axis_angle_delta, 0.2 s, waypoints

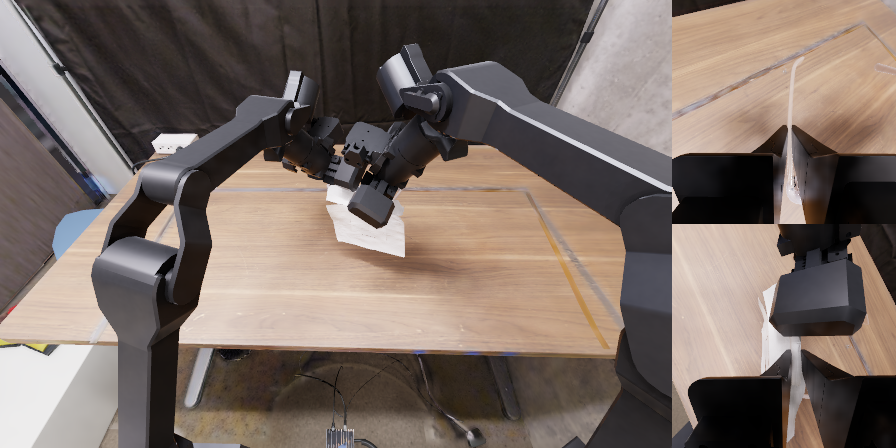R 417 -27 220, 41 34 -85, 87 -43 24, 6. L 516 31 173, 43 -48 -77, -60 -79 15, 1. Camera 28 23 540, 69 2 -73, 2 -100 -1

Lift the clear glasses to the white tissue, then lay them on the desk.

right position: -2.3 -2.3 -1.4; rotation: 0.04 -0.02 -1.00 0.8; gripper: 0.0
left position: 0.6 0.4 -1.3; rotation: 0.24 0.11 0.96 4.8; gripper: 0.0
